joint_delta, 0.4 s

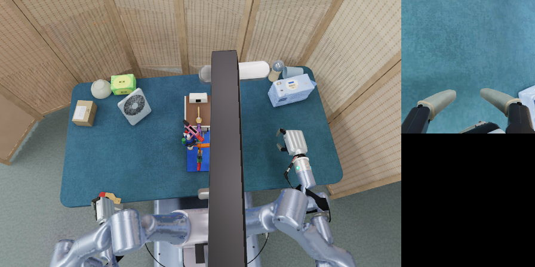R joints -37 -102 73 -113 16 -10 217, 332 -347 185, 36 33 -87, 93 -5 36, 29, tips 3 73 131, 5 125 138, -7 87 84, -25 86 81, -44 91 80. L joints 14 -87 17 -81 85 99 80, 112 483 56, 14 70 -70, 98 -21 -2, 57, tips -1 56 138, 0 133 146, 11 83 87, 29 84 82, 48 90 80. Camera -38 22 1253, 37 -2 -93, -8 -100 -1

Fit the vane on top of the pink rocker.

R500500500500500500500499t500501500i500499500r500500500 L477465475499472475536511t500499500i500501500m500500500
